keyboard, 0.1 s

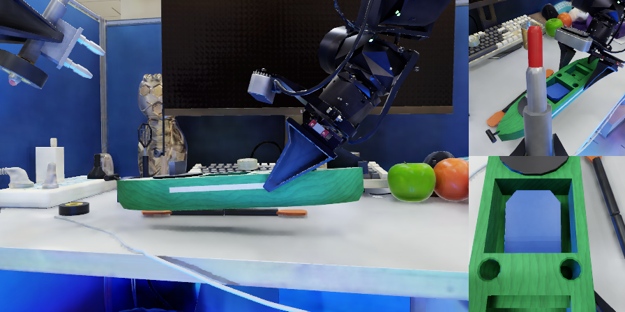R 53 46 425, -64 76 12, 22 3 98, 76. L -178 -102 345, 78 30 55, 58 -2 -81, 15. Camera 111, 0 4 100, 100 0 0

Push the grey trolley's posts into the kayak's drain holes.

R> d1 r6 w3 k5 e2 j4 x41 L> x15
